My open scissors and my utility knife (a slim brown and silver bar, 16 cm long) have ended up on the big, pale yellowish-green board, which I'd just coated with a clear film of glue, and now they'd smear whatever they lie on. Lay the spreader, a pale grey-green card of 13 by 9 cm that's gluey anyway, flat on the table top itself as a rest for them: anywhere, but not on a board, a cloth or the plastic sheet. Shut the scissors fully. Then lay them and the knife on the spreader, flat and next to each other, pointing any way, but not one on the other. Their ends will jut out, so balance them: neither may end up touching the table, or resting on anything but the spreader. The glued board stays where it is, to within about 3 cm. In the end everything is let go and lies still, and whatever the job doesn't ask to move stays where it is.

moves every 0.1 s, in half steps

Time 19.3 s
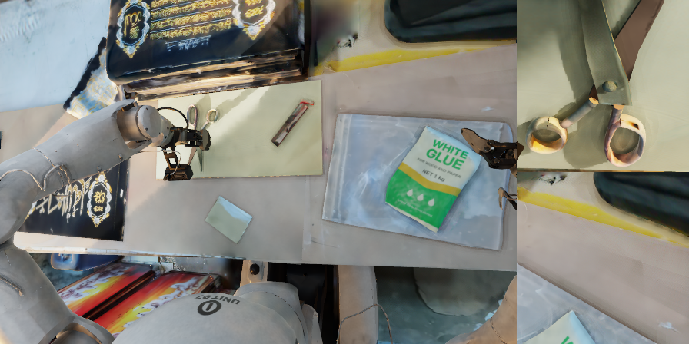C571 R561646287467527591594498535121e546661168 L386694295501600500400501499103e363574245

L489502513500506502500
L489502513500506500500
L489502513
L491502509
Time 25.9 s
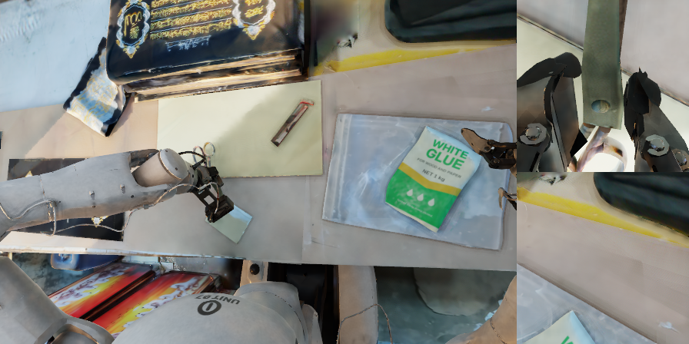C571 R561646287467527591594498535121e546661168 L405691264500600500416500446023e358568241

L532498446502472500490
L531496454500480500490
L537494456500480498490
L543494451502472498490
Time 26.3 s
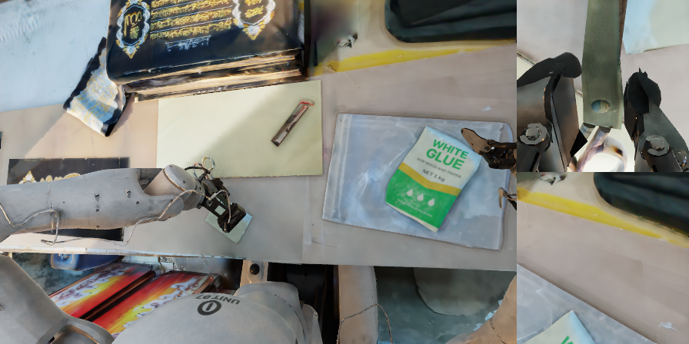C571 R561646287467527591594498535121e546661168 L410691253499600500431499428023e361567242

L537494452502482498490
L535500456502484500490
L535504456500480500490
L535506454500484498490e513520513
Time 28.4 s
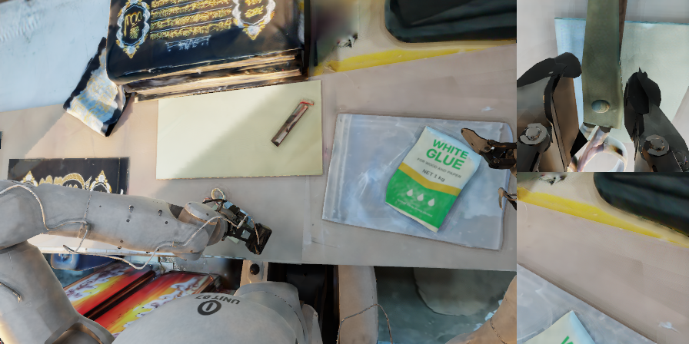C571 R561646287467527591594498535121e546661168 L421696235499600500453500412023e370574247

L504498500
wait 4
L500506500
L500512500
L500512502
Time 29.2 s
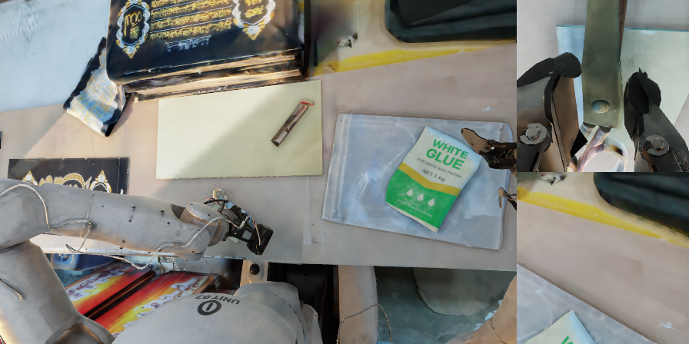C571 R561646287467527591594498535121e546661168 L422697235500600500453500412023e371575247

L498514502
L496516502
L494516500
L492516499
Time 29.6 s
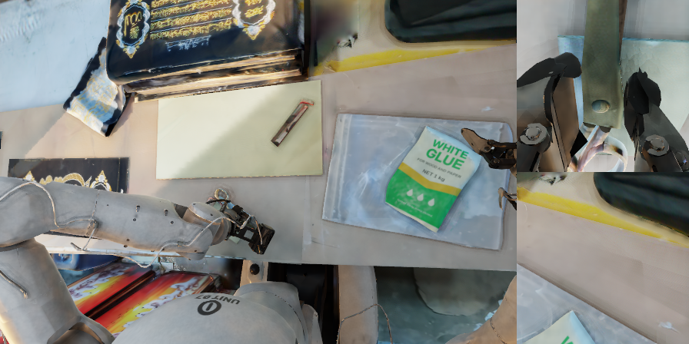C571 R561646287467527591594498535121e546661168 L422699235500600500452500412023e372577248

L492518499
L492514499
L492514499
L494514502
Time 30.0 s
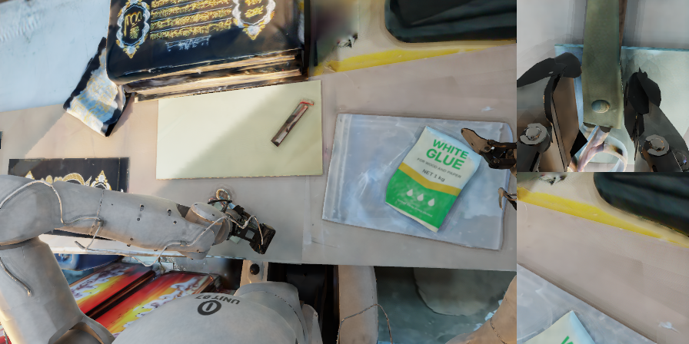C571 R561646287467527591594498535121e546661168 L422701235500600500453500412023e372578249

L492514501
L494514502
L492514501
L492514499
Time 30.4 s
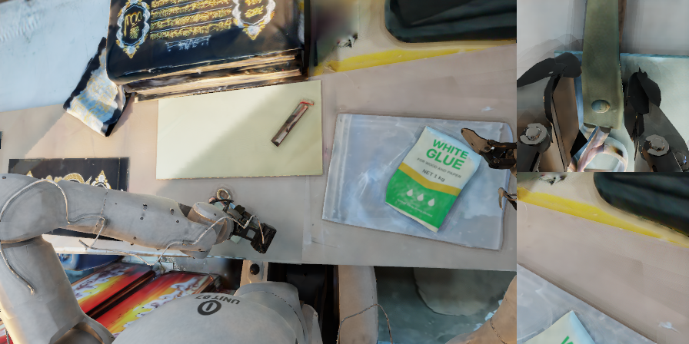C571 R561646287467527591594498535121e546661168 L422703235500600500452500412023e373579249

L500500500
hold
L500500500
hold
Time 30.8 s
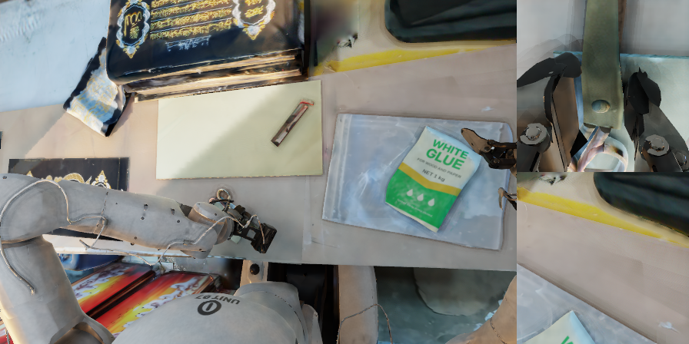C571 R561646287467527591594498535121e546661168 L422703235500600500453500412023e373579249

hold
L500500502500500498524
L500500502500500498524
L498500500500500500520
hold
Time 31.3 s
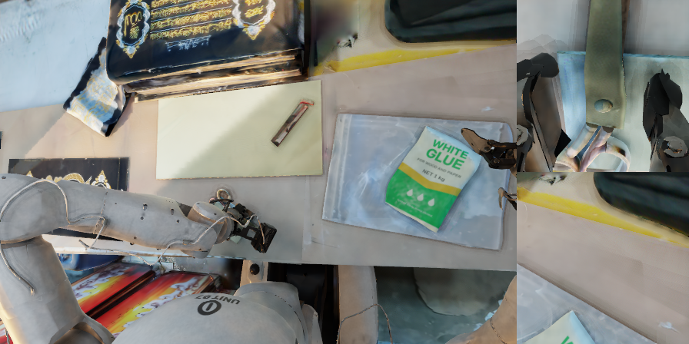C571 R561646287467527591594498535121e546661168 L423702235500600500453500412045e373579249

hold
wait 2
L498488500
L498474500
L505458510500496498500
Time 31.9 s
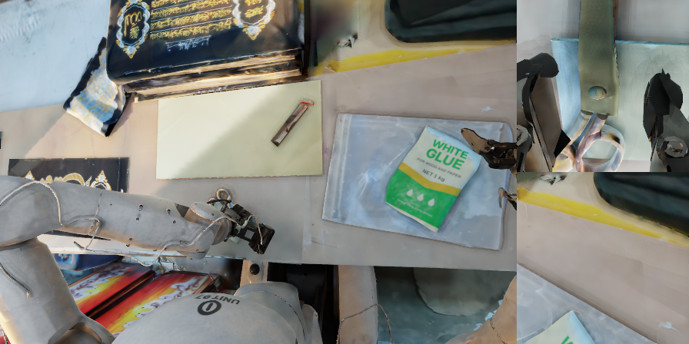C571 R561646287467527591594498535121e546661168 L422699235500600499453499412045e372577248

L513450517502492496500
L522458536502484496500
L529468544502478496500
L536482563504470494500e486516501
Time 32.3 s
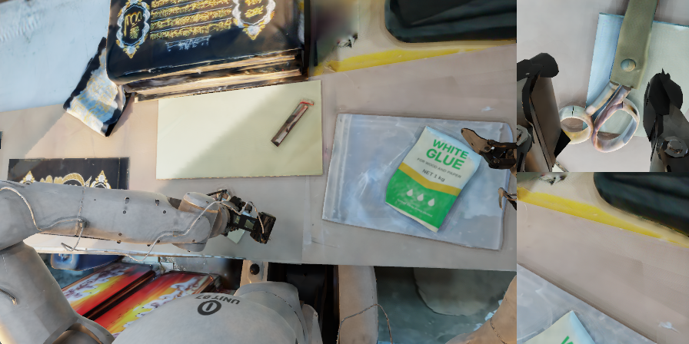C571 R561646287467527591594498535121e546661168 L425692241501600500465501406045e369573246

L540494569505466492500e487528507
L529500544500476494500
L527500544500478494500
L534502556502470494500
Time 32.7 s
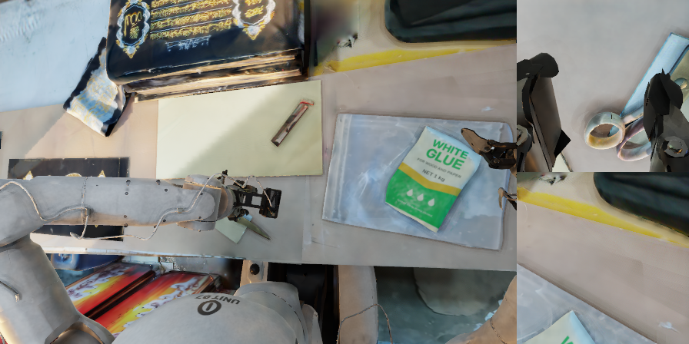C571 R561646287467527591594498535121e546661168 L431692252505600501484502401045e369577248

L527500546502478494500
L527500544502478494500
L534502556500468494500
L529500546502478496500e503528508
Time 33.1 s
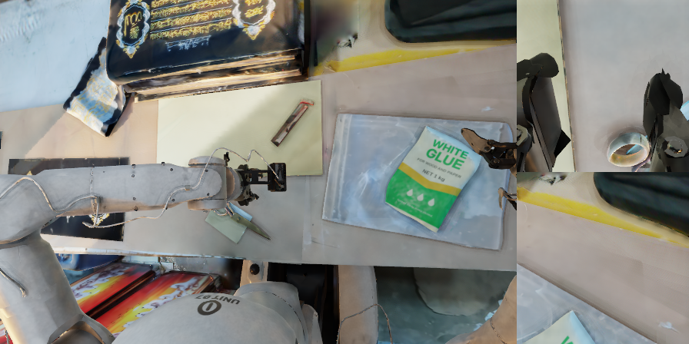C571 R561646287467527591594498535121e546661168 L436693261507600504503504400045e371581249

L529500546502478496500e503530508
L536502555501468492500
L527500546502478494500
L527500544502478496500
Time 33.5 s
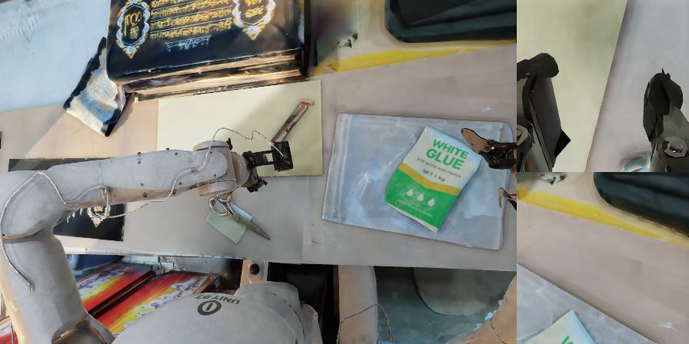C571 R561646287467527591594498535121e546661168 L441693270509599506520504402045e372585250

L534500556500470494500
L527498544500478494500
L525500544502476496500
L534502554502468494500
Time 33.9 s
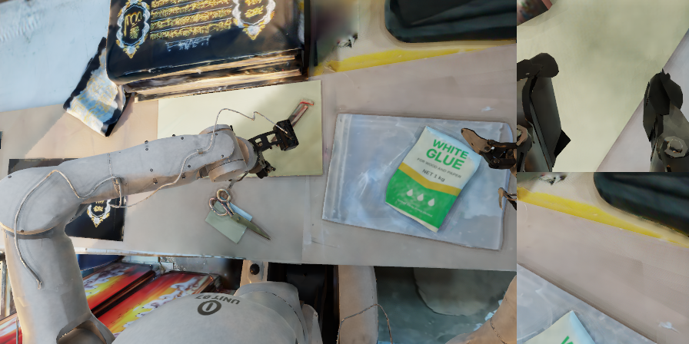C571 R561646287467527591594498535121e546661168 L446693280511599509538504408045e376589251

L529500544500478494500e514530505
L527500544500478496500e516534503
L534502556500470494500
L527500542500478494500
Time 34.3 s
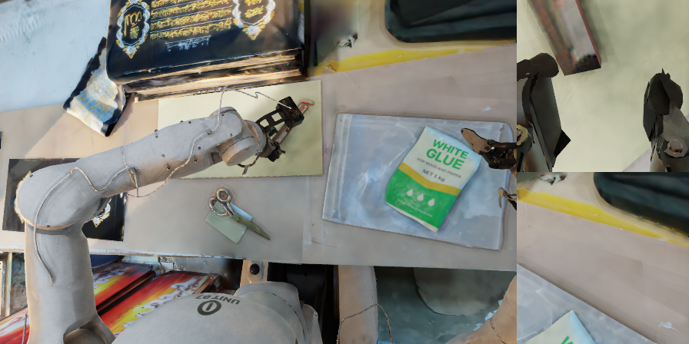C571 R561646287467527591594498535121e546661168 L451694288512599511552503415045e380595252

L523500540500478496500
L525500542500476496500
L527500542502478494500
L516500525500486496500
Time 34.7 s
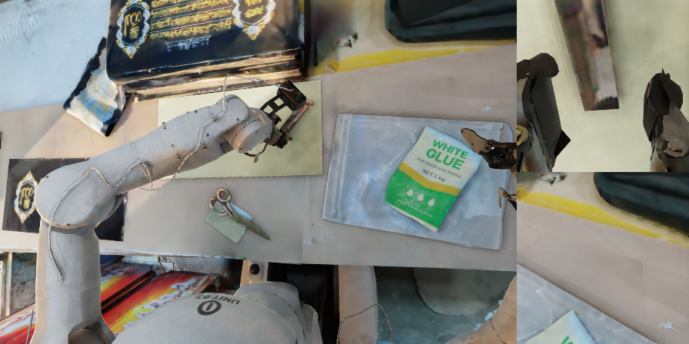C571 R561646287467527591594498535121e546661168 L455694296513598513565502424045e385598252

L515500521500488496500
L515498521500488498500
L515498521500488498500
L515498519500490498500
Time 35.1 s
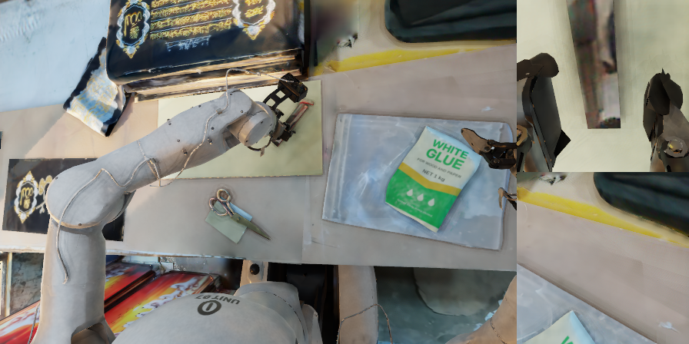C571 R561646287467527591594498535121e546661168 L458694300513598515570501429045e389600252

L511500515500490498500
L509500513500492498500
L509500513500492496500
L509498513500492496500
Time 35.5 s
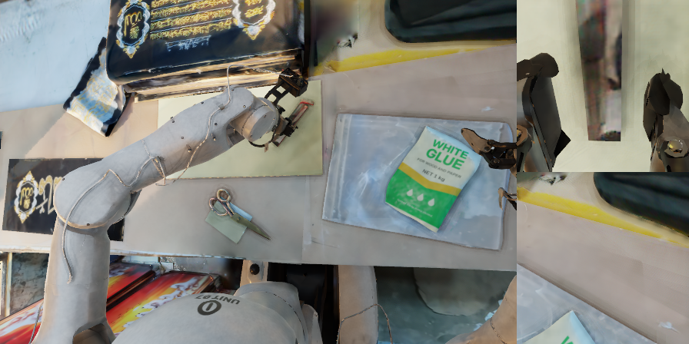C571 R561646287467527591594498535121e546661168 L459694303513598516575501433045e391602252

L509498511500494498500
L508498507
L506500502
hold
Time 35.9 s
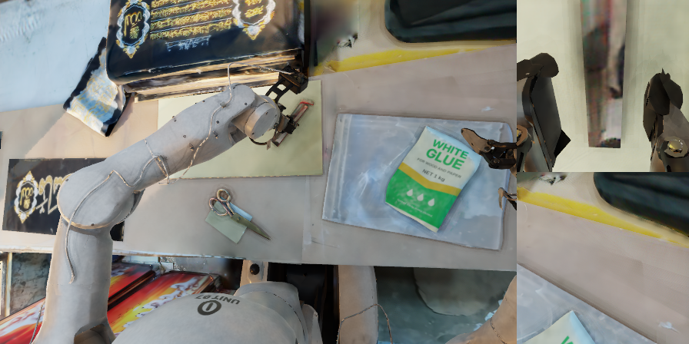C571 R561646287467527591594498535121e546661168 L460694304513598516576501435045e392602252

hold
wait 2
L502504500500500500506
L500510500500500500506
L500510500
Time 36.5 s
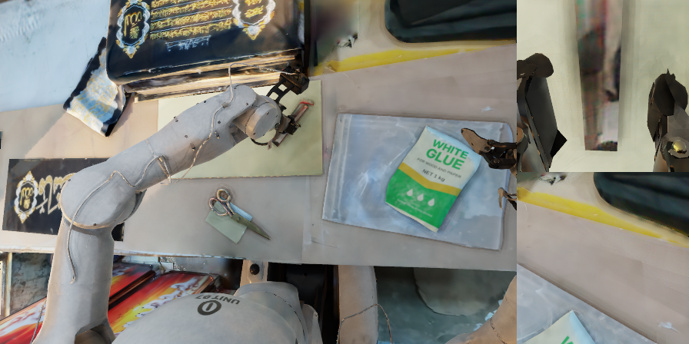C571 R561646287467527591594498535121e546661168 L460695304513598516576500435050e393603252

L498510502
L498512502
L496512502
L496514502
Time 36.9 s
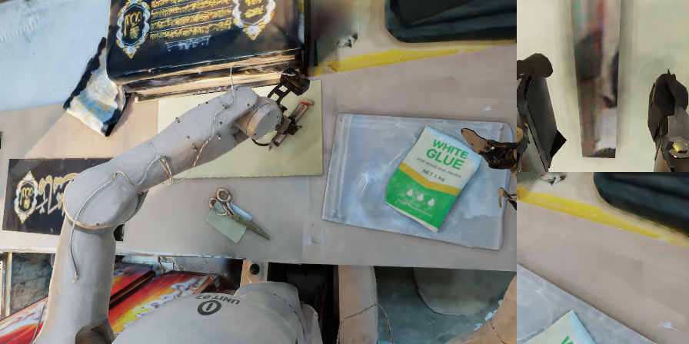C571 R561646287467527591594498535121e546661168 L461697304514598516576500435051e393604251

L494516504500502500500
L494514502
L492514503
L492516503
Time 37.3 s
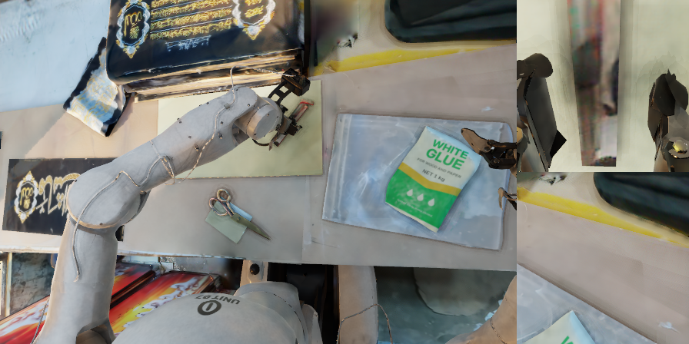C571 R561646287467527591594498535121e546661168 L461699304515598515576499434051e394605251

L492516501
L492510501
L494506504
L494504504
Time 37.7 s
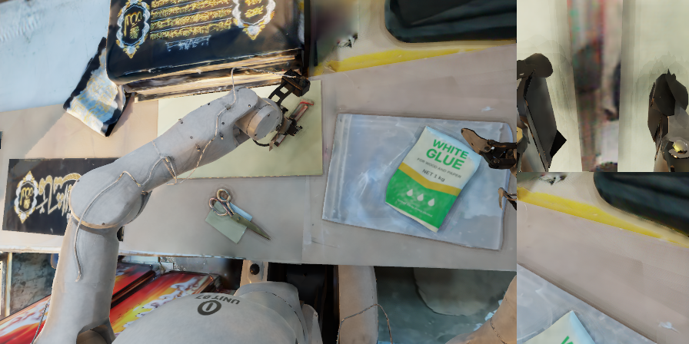C571 R561646287467527591594498535121e546661168 L461700304515598515576499434051e394606251

L494504502
L496504502
hold
hold
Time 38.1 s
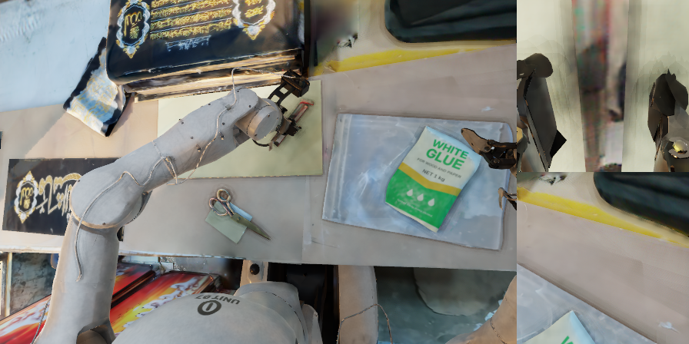C571 R561646287467527591594498535121e546661168 L460700304514598515575500434051e394606251

hold
hold
L500500500502502500460
L500500500500502500460
L498500498500500500471
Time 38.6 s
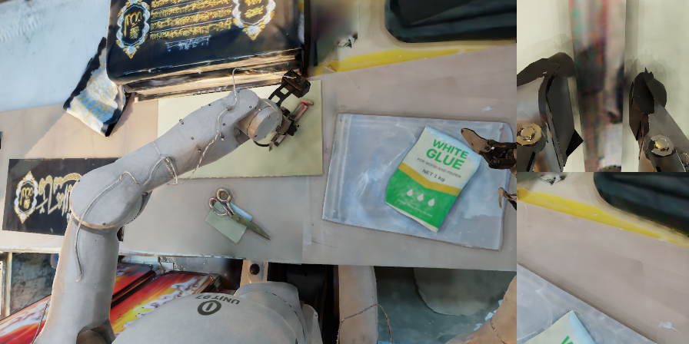C571 R561646287467527591594498535121e546661168 L460701304514598516575500434029e394606251

L498498502500498500482
L500498500500500500482
L500498500500500500482
L500488500
L498478498
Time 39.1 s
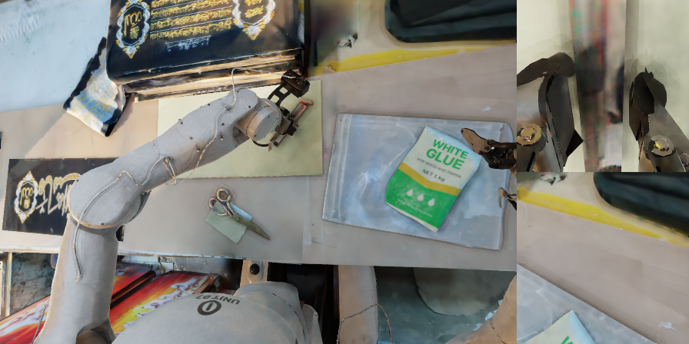C571 R561646287467527591594498535121e546661168 L460699304514598516575500434029e392605251

L489462481500510500490
L482452467500518500490
L475454454500524500490
L470464446500528498490
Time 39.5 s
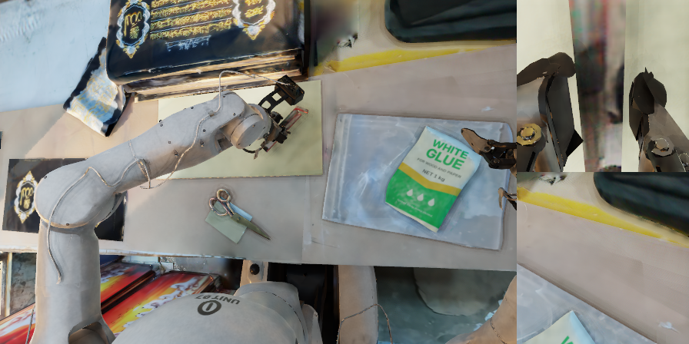C571 R561646287467527591594498535121e546661168 L455692297515598514566500425029e384598252

L479478460500520498490
L475490458500520500490
L470496446502528500490
L469498454500524500490e452496493
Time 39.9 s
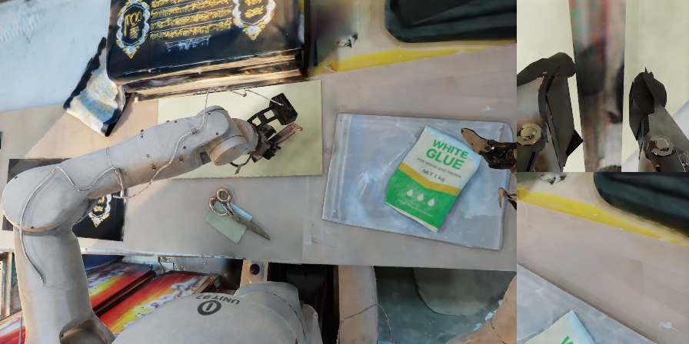C571 R561646287467527591594498535121e546661168 L449690288517598511552501415029e374593251

L469498452500524500490e453500491
L472496442500528498490
L481494451500522498490
L473498454500522500490
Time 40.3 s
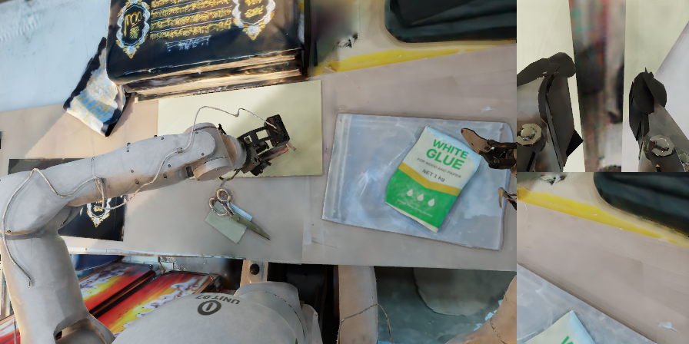C571 R561646287467527591594498535121e546661168 L444689278520598508537501407029e365592249

L466500444500530500490
L469502452500524500490
L469500452500524500490e461502485
L466498444500528500490e453502481
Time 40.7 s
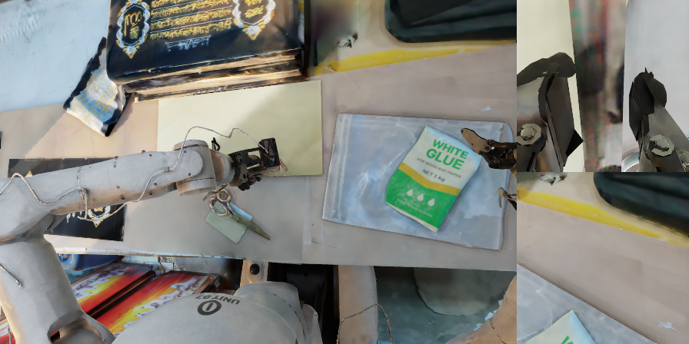C571 R561646287467527591594498535121e546661168 L436690268520598505518501402029e357590247

L475498450498522500490
L477496450500524498490
L466500444500528500490
L469502450498522500490
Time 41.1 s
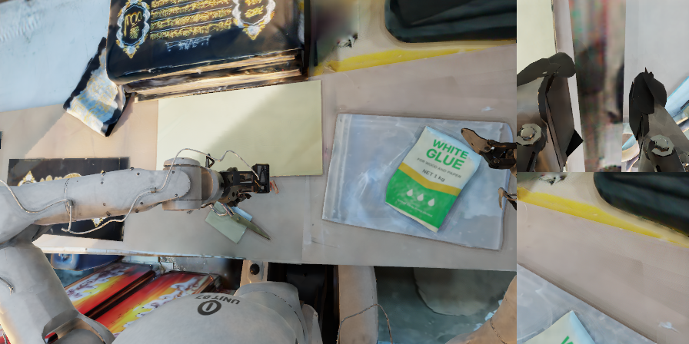C571 R561646287467527591594498535121e546661168 L431690258521598501500501400029e350589243

L471500452500524500490
L466498444500528500490
L471500450498522500490e463508478
L471500452500524500490e462512475
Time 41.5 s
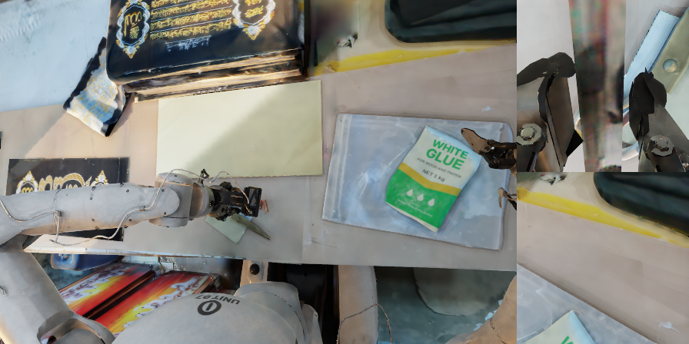C571 R561646287467527591594498535121e546661168 L425690249520598497485500401029e345589240

L470498444500528498490
L477496450500522498490
L475504452498520500490
L473508452500524498490
